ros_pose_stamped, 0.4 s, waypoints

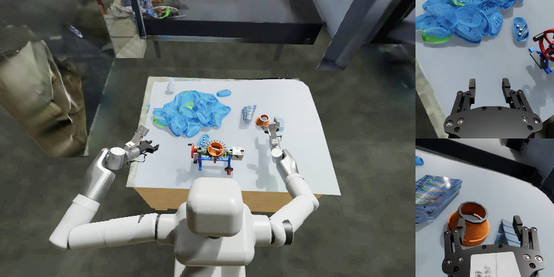R 689 -362 100, 99 1 -13, 5 -95 32, 69. L 437 317 236, 66 -38 -64, -50 -87 0, 40. Camera -122 19 1243, 51 1 -86, 3 -100 1
right_pose: {position: {x: 0.6888, y: -0.3624, z: 0.0998}, orientation: {x: 0.741, y: 0.124, z: 0.652, w: 0.104}}
right_gripper: {position: 0.0693}
left_pose: {position: {x: 0.4367, y: 0.3169, z: 0.2356}, orientation: {x: 0.875, y: -0.232, z: 0.409, w: 0.111}}
left_gripper: {position: 0.0402}

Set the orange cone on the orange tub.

right_pose: {position: {x: 0.7033, y: -0.3501, z: 0.0920}, orientation: {x: 0.803, y: 0.014, z: 0.592, w: 0.066}}
right_gripper: {position: 0.0698}
left_pose: {position: {x: 0.4369, y: 0.3165, z: 0.2356}, orientation: {x: 0.874, y: -0.237, z: 0.409, w: 0.112}}
left_gripper: {position: 0.0400}
